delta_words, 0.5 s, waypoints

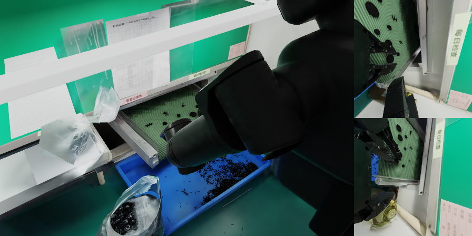R 208 696 966, -57 59 57, 71 -1 71, 103. L 124 742 940, -16 31 94, 99 0 17, 31. Camera 942, 0 64 76, 100 0 0

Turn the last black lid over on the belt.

L left 1 up 12 away 2 tipaway 0 close 12
